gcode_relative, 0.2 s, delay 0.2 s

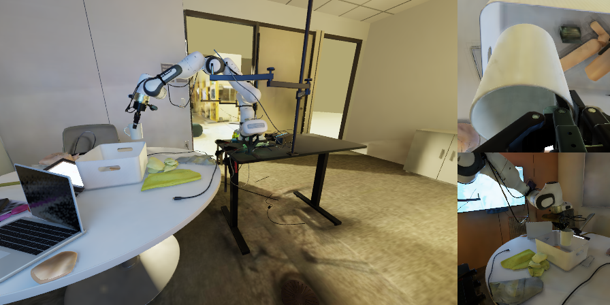R 799 -14 284, 34 8 -94, -19 98 2, 8. Camera 519 1218 445, -28 -91 -30, -96 29 0

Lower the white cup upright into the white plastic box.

G91 G1 X4.3 Y3.7 Z-3.7 A-0.1 B0.1 C0.8 S0.5
